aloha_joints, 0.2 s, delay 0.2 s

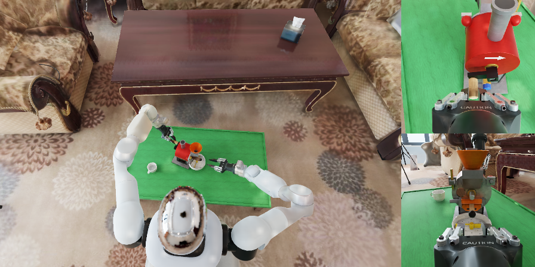R joints 1 37 -76 80 62 26 -28, 490 -79 309, 31 89 -35, 94 -33 0, 35. L joints -21 -69 81 -27 -43 -21 78, 614 166 322, -16 -48 -86, -95 33 0, 19. Camera -85 -34 1651, 51 2 -86, 8 -100 2
[-0.372, -1.206, 1.411, -0.475, -0.754, -0.375, 1.369, 0.19, 0.017, 0.645, -1.331, 1.393, 1.086, 0.449, -0.485, 0.34]

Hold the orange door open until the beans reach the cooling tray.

[-0.454, -1.110, 1.414, -0.655, -0.745, -0.297, 1.361, 0.17, 0.017, 0.645, -1.330, 1.393, 1.086, 0.449, -0.485, 0.34]
